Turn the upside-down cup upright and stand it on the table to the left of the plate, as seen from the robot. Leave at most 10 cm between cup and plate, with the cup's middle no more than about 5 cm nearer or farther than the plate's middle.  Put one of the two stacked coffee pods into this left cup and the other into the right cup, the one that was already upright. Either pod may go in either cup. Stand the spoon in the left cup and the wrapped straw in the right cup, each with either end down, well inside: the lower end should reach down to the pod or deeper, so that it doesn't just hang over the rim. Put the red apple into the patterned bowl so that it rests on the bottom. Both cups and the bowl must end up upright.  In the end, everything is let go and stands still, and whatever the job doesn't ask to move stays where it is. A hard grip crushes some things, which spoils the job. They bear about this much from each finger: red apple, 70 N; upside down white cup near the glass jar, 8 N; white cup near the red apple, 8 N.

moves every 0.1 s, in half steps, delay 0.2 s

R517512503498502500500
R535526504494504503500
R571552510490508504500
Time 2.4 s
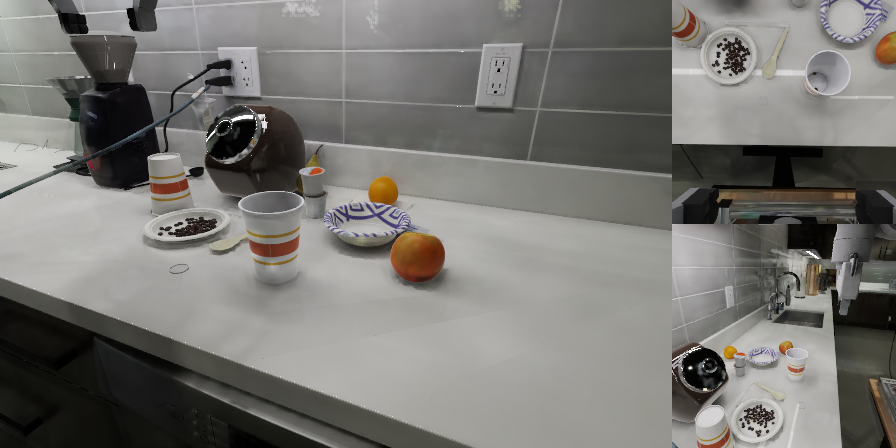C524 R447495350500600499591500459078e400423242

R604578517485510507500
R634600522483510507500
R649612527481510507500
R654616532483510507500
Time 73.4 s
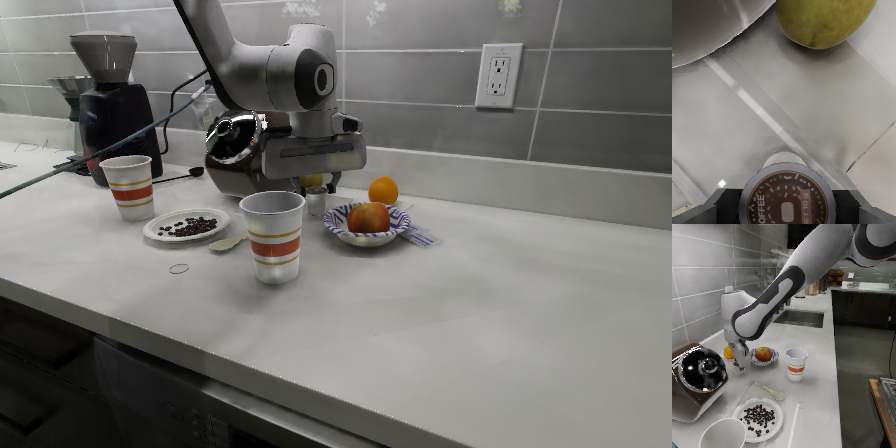C524 R491562427501600501594499534048e451450332

R346402453485474493500
R337408451487476496500
R339416449489478498500
R344424454494482499500
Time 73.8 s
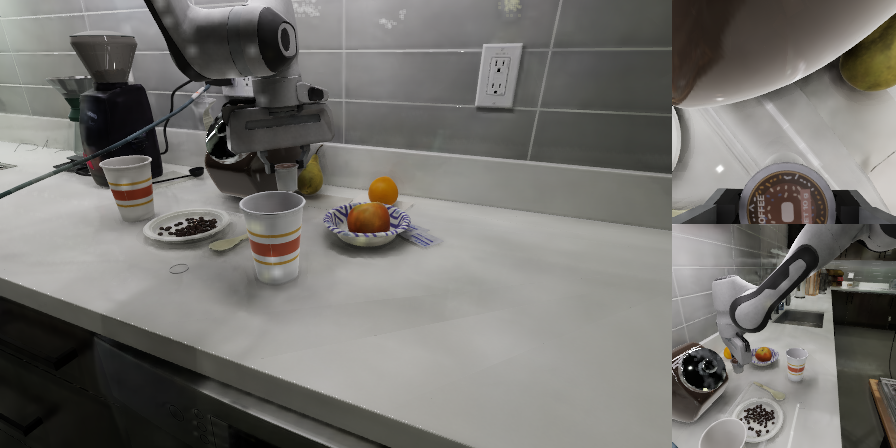C524 R477550427505600497590497543048e444442328

R347430461498484498500
R345436474500484502500
R343442484503482504500
R339450493501478506500
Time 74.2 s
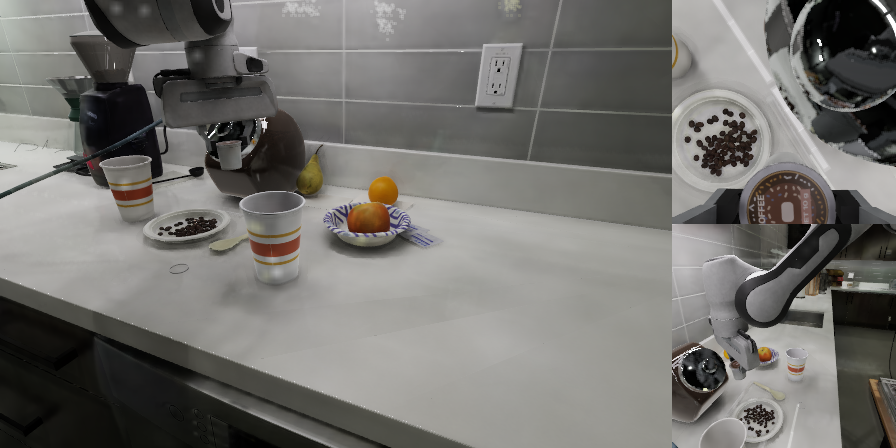C524 R449537423506600495584497554048e433431320

R336460500502474510500
R336476504500470512500
R339490505500468514500
R367504505498472514500
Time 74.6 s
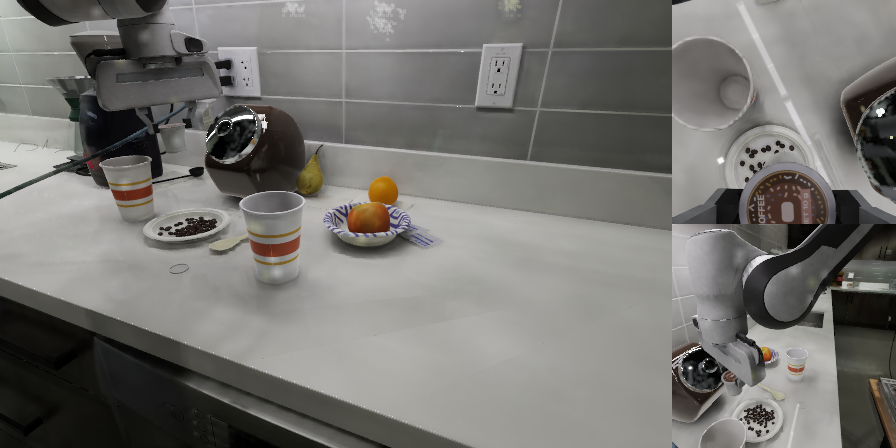C524 R424530424507600499576495564048e425427317

R392512507498476513500
R436516507498484513500
R469516507498490511500
R490516510498494511500
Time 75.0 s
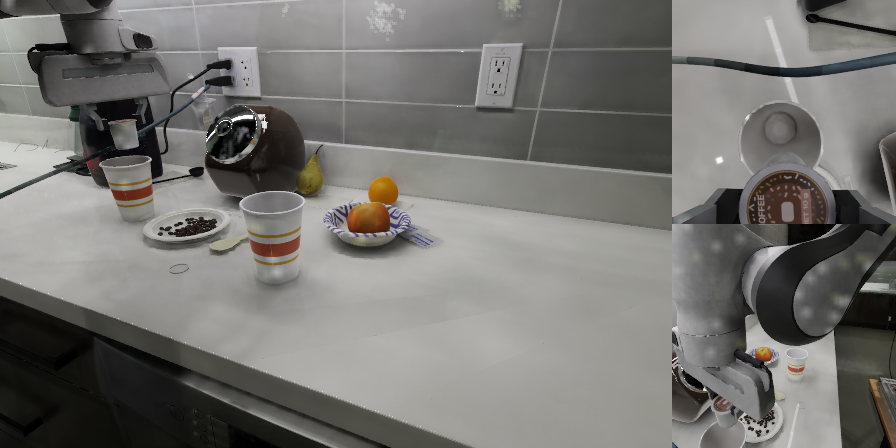C524 R403529424505600501567496574048e421427317

R495514509498494511500
R496512511498496511500
R496510511498496511500
R497510509497498509500
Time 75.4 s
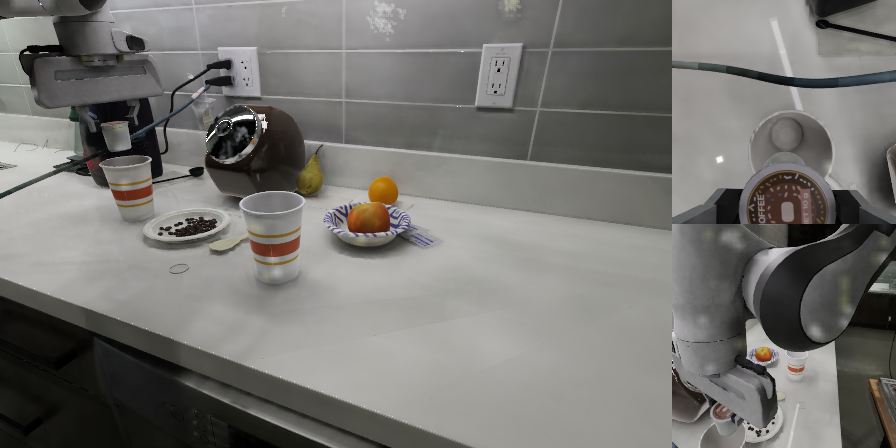C524 R401529424504600501566497575048e420427318

R500506510497498507500
R499502508
R497498507
R496496501
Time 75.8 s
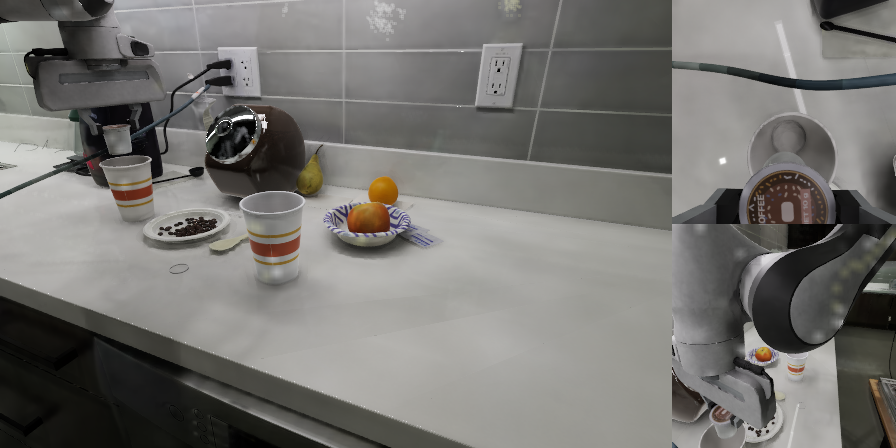C524 R401531425501600500565499576048e421428319

R496496499
R497496494
R497498494
R499498494
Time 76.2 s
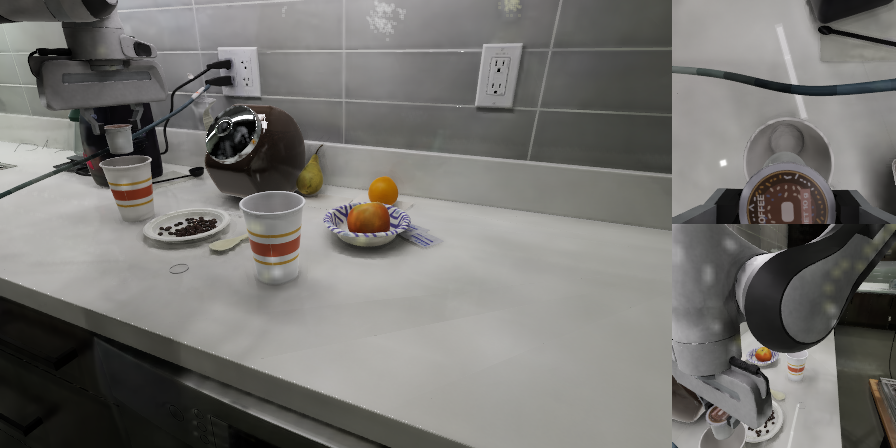C524 R401531426500600500565500576048e421428320

R501498496
R502498498
hold
hold
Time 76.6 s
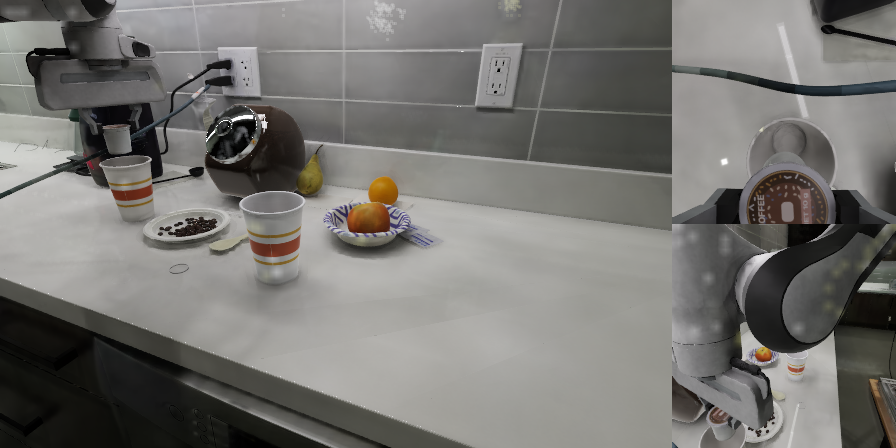C524 R401531425500600499564501577048e421429320

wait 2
R503512504
R501528508
R502548512
R503568516
R503570518
R503566518
R503556516505500495500
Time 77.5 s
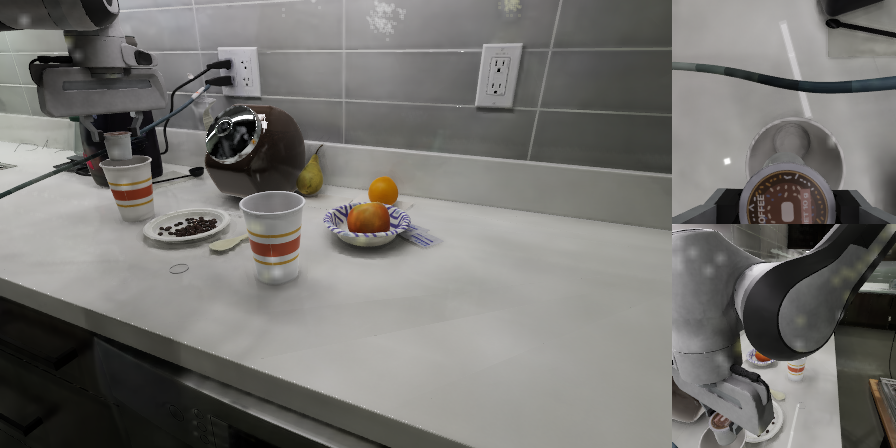C524 R400535425499600497565503576048e422430322

R502546514507500495500
R502532512507500493500
R502520510507500493500
R502514510507500493500
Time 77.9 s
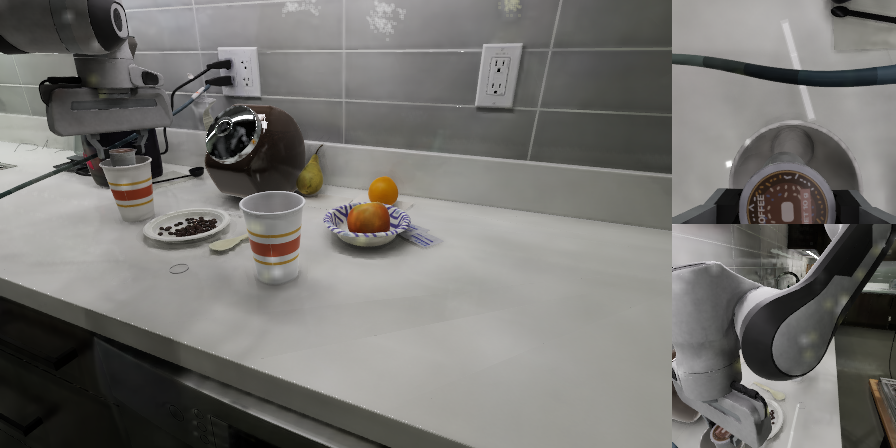C524 R401543426497600497565504576048e424433325

R502510510507500493500
R503510508505500493500
R503512508505500491500
R501512506505500493500
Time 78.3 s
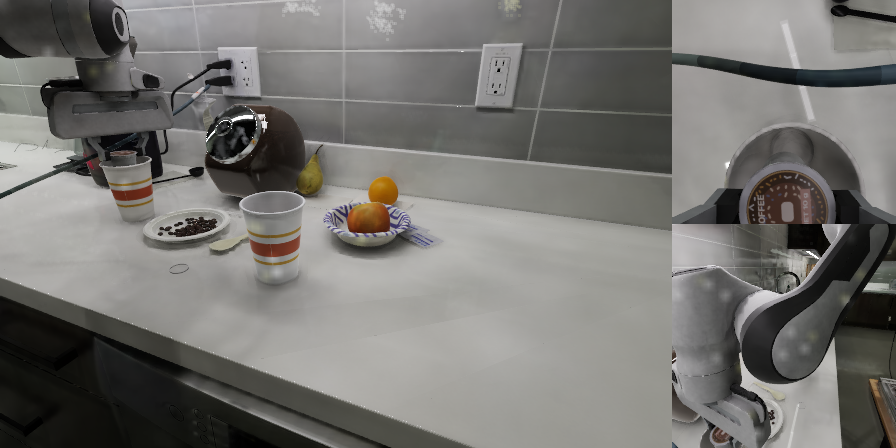C524 R401543426497600498565504576048e424433326

R499510504
R498506502
hold
hold
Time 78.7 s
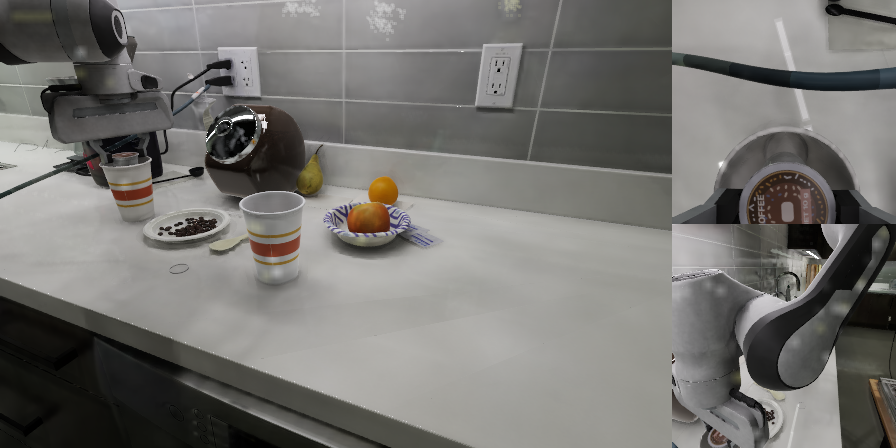C524 R401545427500600500565500576048e423434327

hold
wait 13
R500498498500500500514
R500498498500500500513
R502498498500500500508
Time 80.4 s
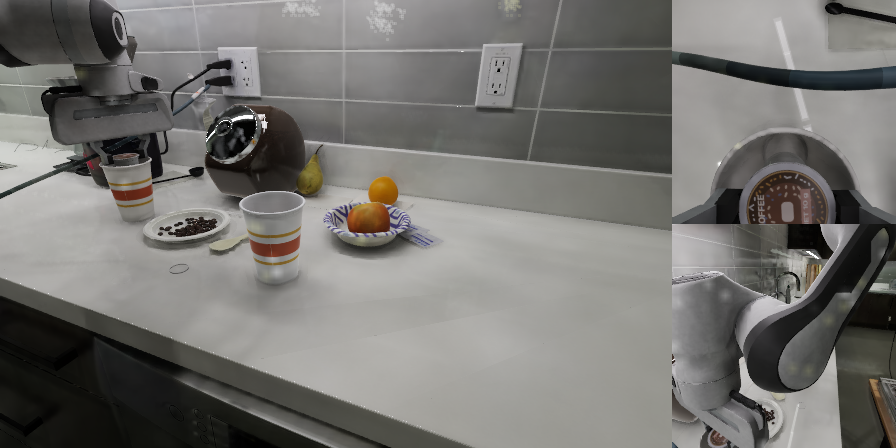C524 R401545427500600500565500576050e423434327

hold
hold
hold
hold
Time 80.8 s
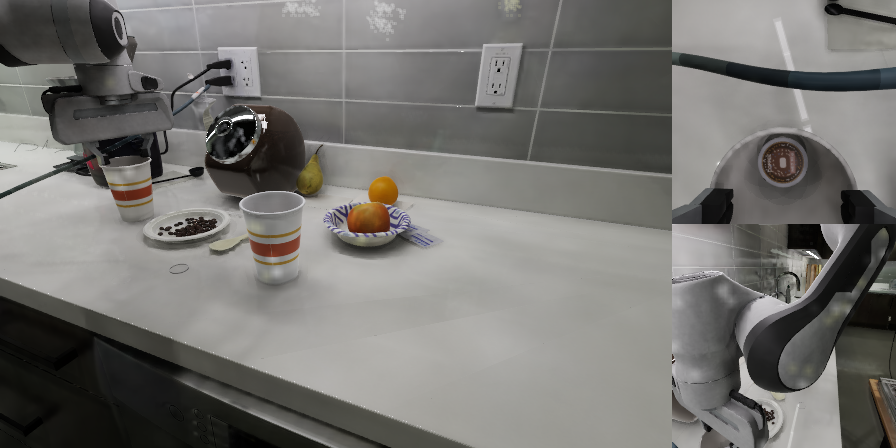C524 R401545427500600500565500576061e423434327

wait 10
R502482500500506502500
R506464497503514504500
R530456487508544509500
R552456473513570514500
R592474458514592522500
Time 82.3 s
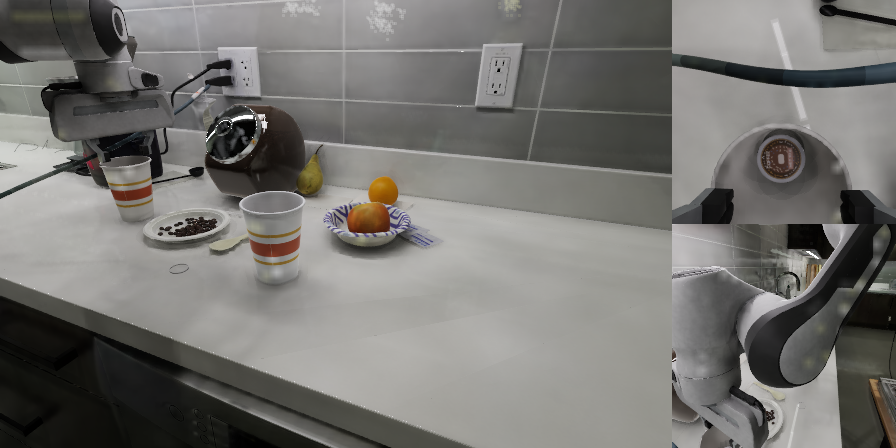C524 R402543427500600501568499573061e424433325

R625494448515602526500
R648522450510578525500
R653542459506550525500
R648560477506512523500
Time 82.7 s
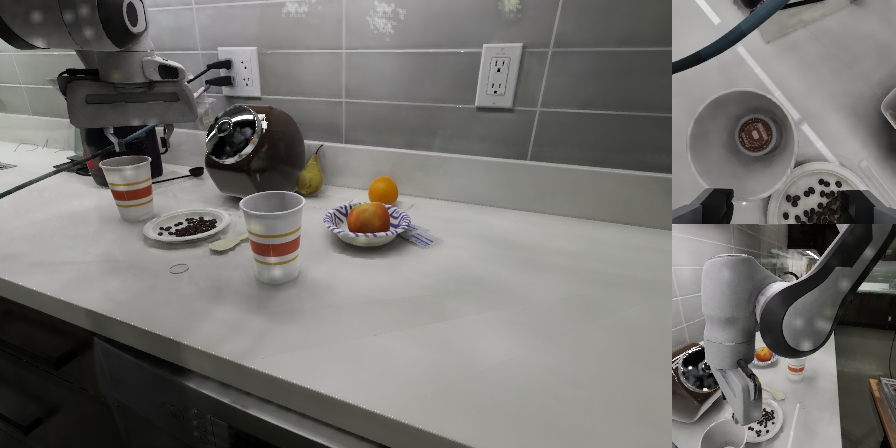C524 R415539422493599509592503539061e426428318

R641572492510486525500
R634584511516458524500
R626598525522438525500
R608600538528426522500
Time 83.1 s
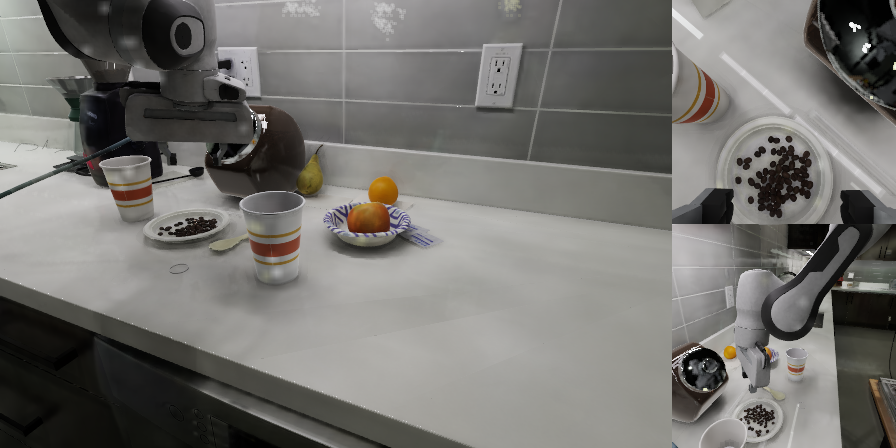C524 R438544416487598512595509529061e433427314

R592596549534422519500
R566584554533428517500
R550574552533434513500
R532562547528442509495e573580526
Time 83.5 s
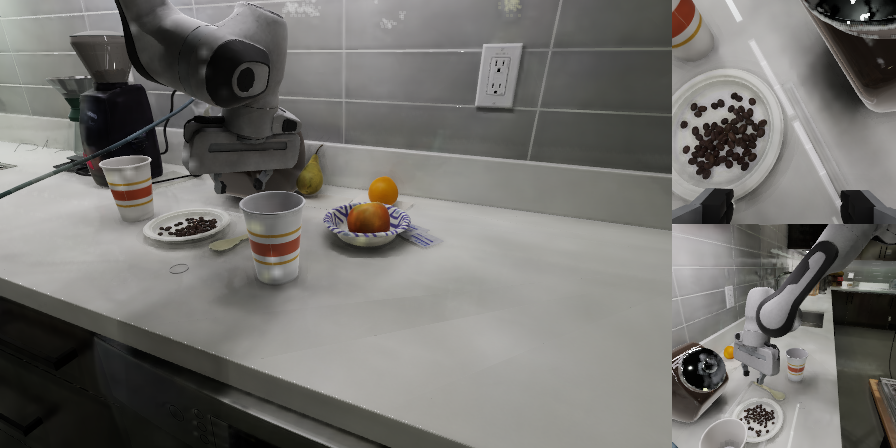C524 R458557414474595514575511565061e450436317

R523554541526450508495e561570522
R516550536519464505495
R511550531515474506495
R507548527511486504495
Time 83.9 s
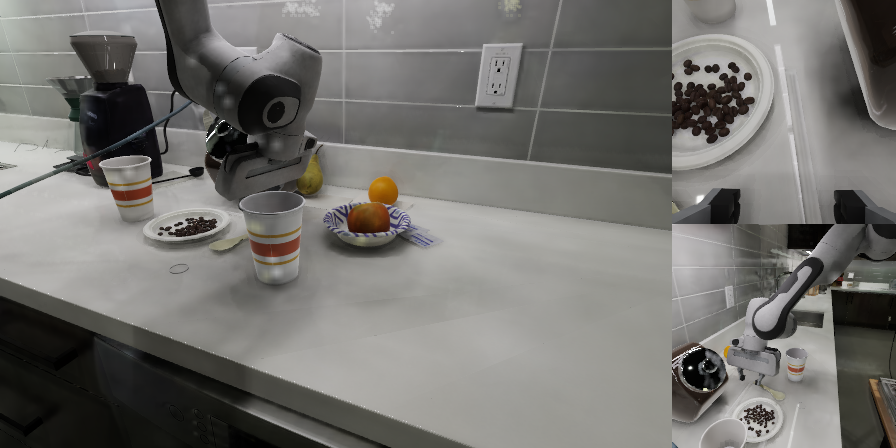C524 R464564417466592518553503585054e461444318

R506550525509492505496
R506542525507496503500
R508534523507496503500
R508526523505496503506
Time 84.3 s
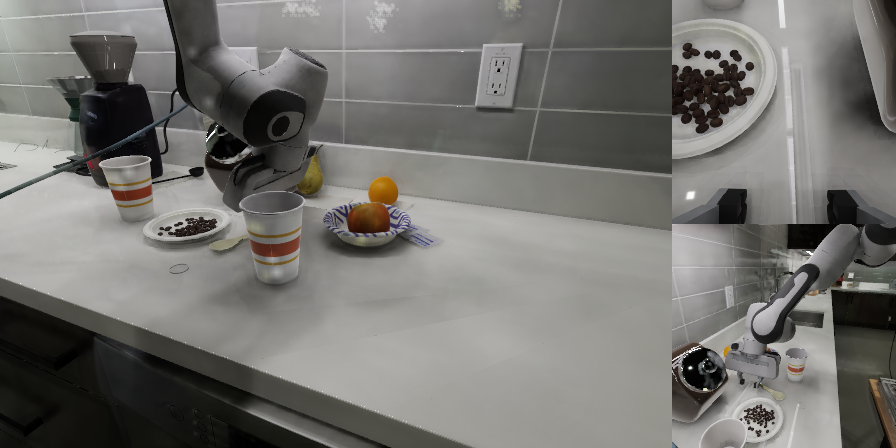C524 R464568418464591518547501588042e463448320

R510522523504496501500
R508522521
R507522519
R505522517
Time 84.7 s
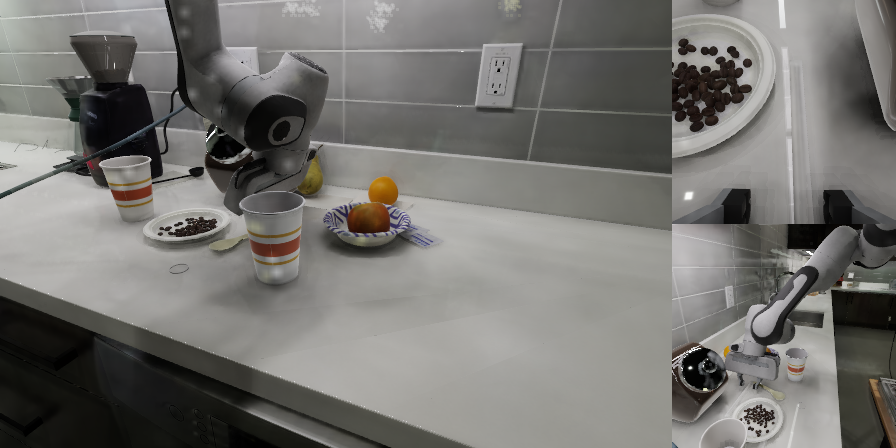C524 R464569418464591519546500589042e464449320

R502520514
R502514510
R499504504
hold
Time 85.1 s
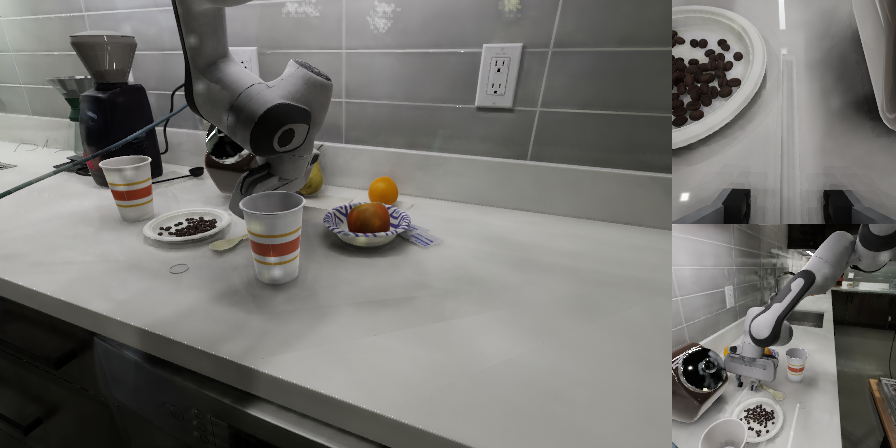C524 R465572420463591520545499589042e465452321

R498492498
R498494498
R497494496
R499494496
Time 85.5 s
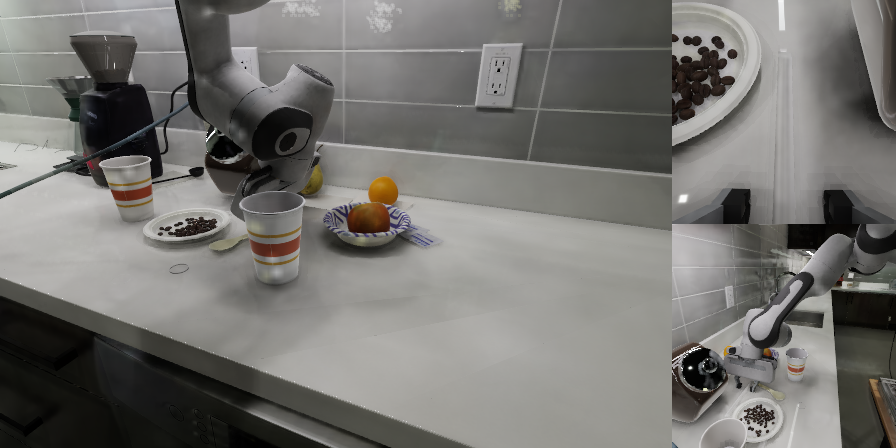C524 R465573421462590520545499589042e466453322

R501494496
R503494493
R503494493
R503494493
R501496494
R501498494
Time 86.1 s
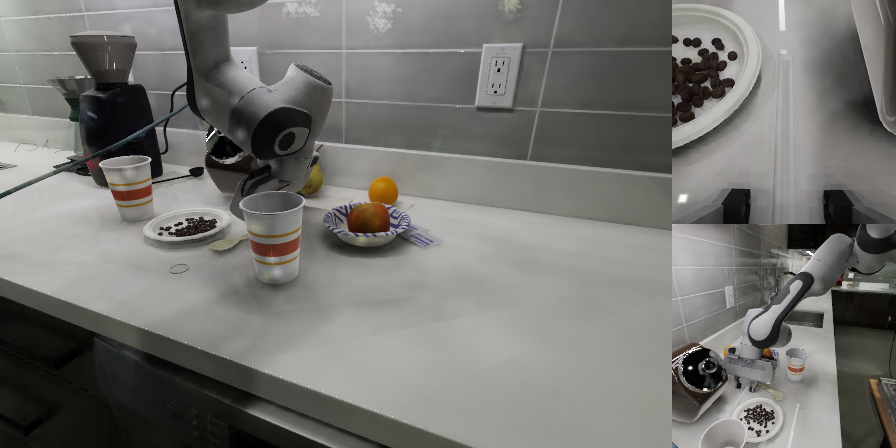C524 R465573421462590520545499589042e466453322

R499500492
R499502492
R497502494
hold
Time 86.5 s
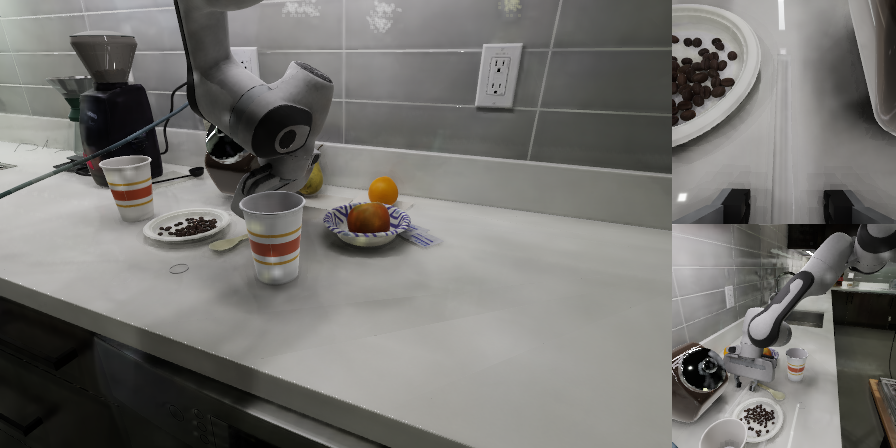C524 R465572421463591520545499589042e466453322

hold
hold
hold
hold
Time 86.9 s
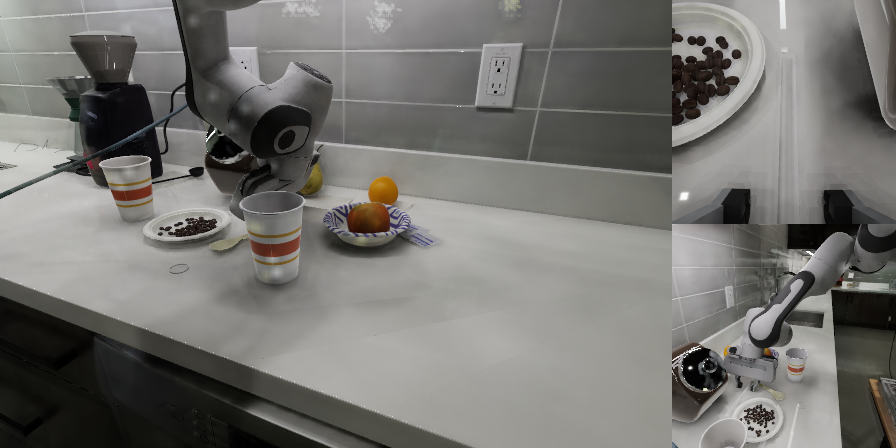C524 R465572420463591519545499589042e466452322

R500504502
R500508502
R500510502
R500514502
R498516502
R499520504
R499522504
R499524506
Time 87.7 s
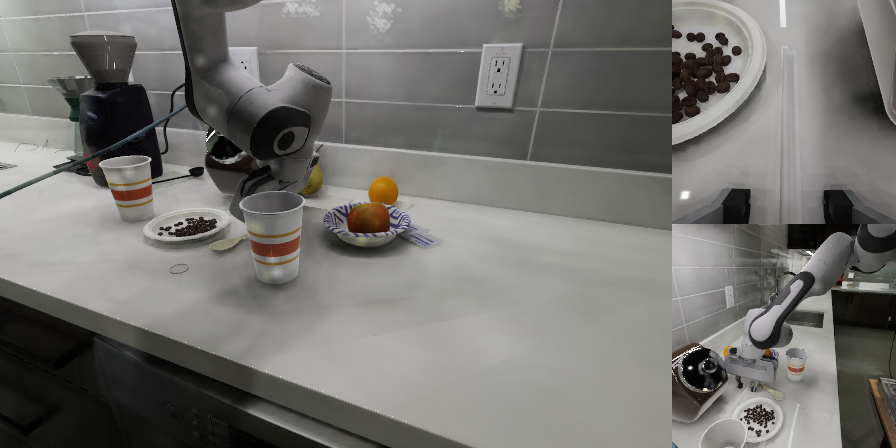C524 R465573420463591519545499589042e465453322

R500500500500500500500
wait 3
R500500500500500500495
R500500500500500500495
R500500500500500500495
R500500500500500500495
R500500500500500500495
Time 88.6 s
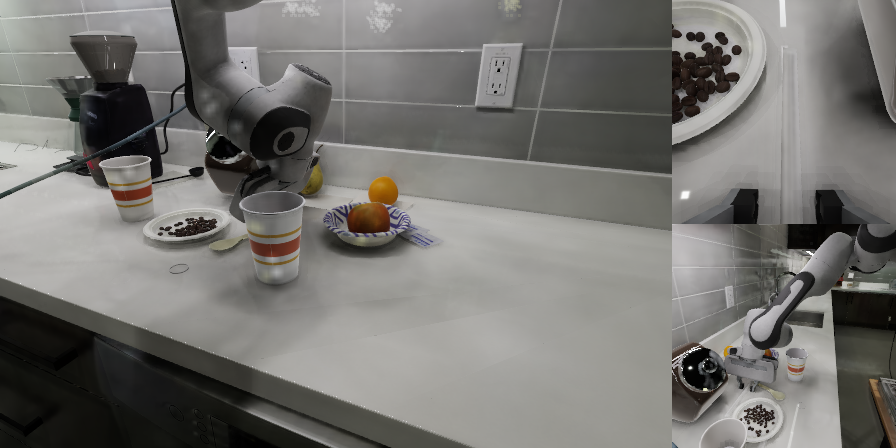C524 R465573420464591519545499589033e465453322

R500500500500500500495
R500500500500500500495
R500500500500500500495
R500500500500500500495
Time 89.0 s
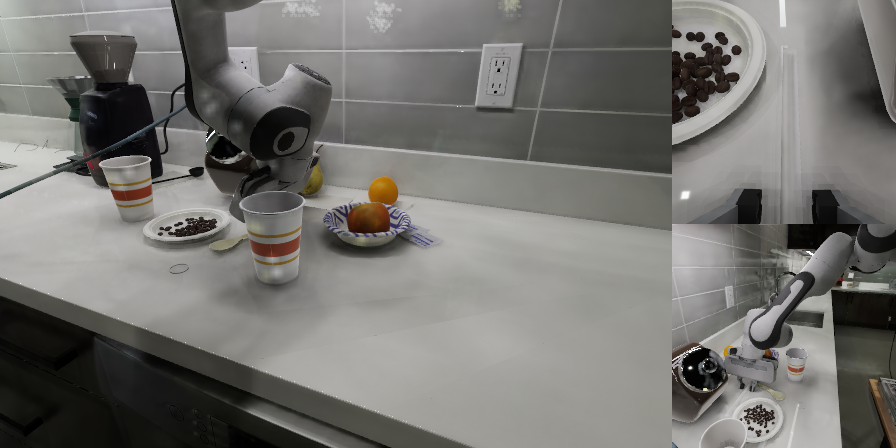C524 R465573420464591519545499589022e465453322

R500500500500500500495
R500500500500500500495
R500500500500500500495
R500500500500500500495
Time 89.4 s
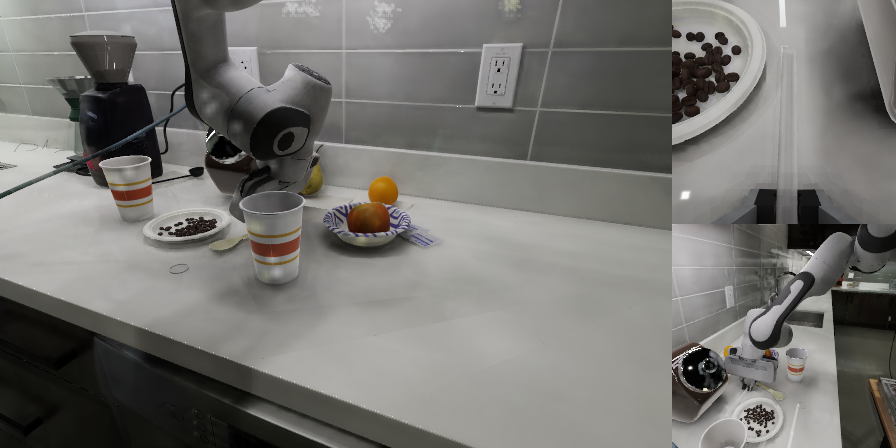C524 R465573420464591519545499589012e465453322

R500500500500500500495
R500500500500500500495
R500500500500500500495
R500500500500500500509
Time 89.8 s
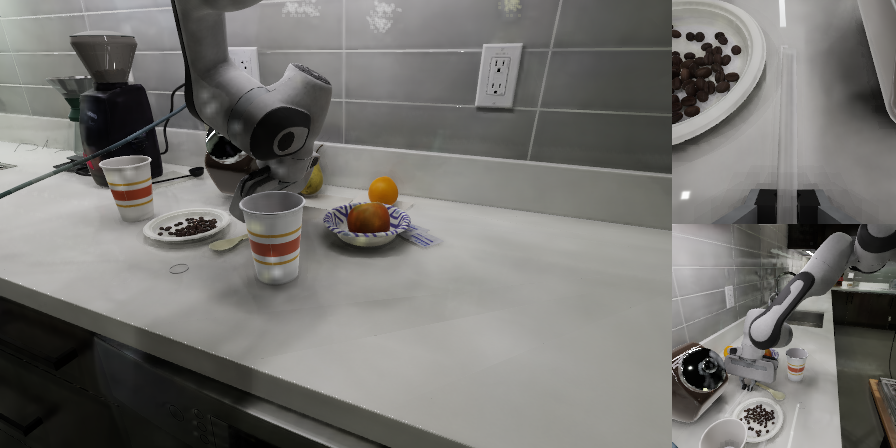C524 R465573420464591519545500589011e465453322

hold
hold
hold
R500480500
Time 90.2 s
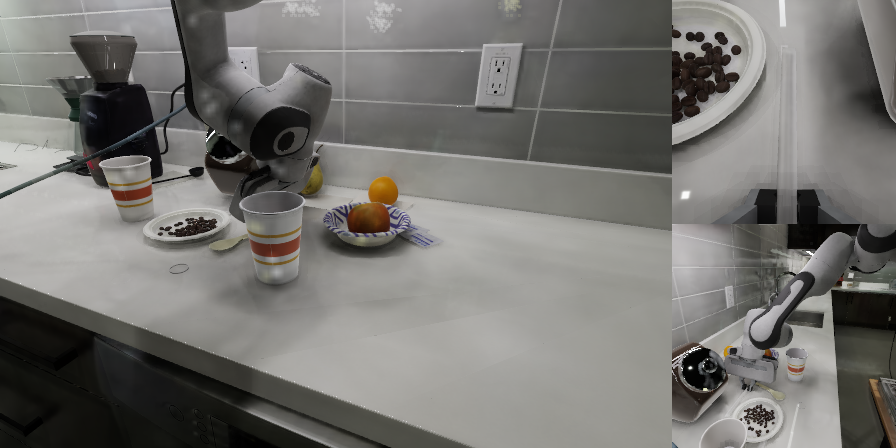C524 R465573420464591519545500589011e465452322

R500460500
R501430494489496496500
R499406484479492494500
R499382460456484481500
R501368445440478470500
